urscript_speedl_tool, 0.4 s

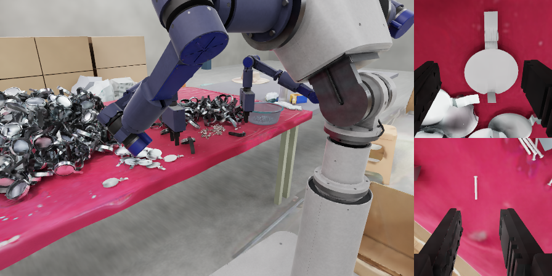R 197 416 1273, 1 100 0, -6 0 100, 21. L -133 406 978, 1 100 2, 47 1 -88, 44. Camera 483, 0 38 93, 100 1 0

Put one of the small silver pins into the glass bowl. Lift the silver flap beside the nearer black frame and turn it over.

speedl(in_tool([0.000, 0.000, 0.000, 0.00, 0.00, 0.00]), a=5) # right
rq_move(192) # right
speedl(in_tool([0.001, 0.003, 0.005, 0.03, 0.00, -0.03]), a=5) # left
rq_move(118) # left
